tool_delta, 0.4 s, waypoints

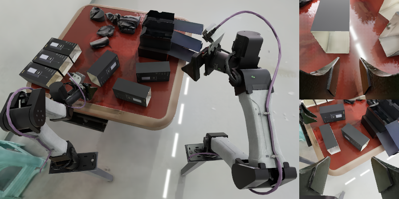R 148 509 440, -69 32 65, 69 1 72, 87. L -316 790 515, 51 24 83, 85 0 -52, 40. Camera 861, -1 88 48, 100 2 0

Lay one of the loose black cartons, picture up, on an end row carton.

R500500500500500500500 L478500531500499501499
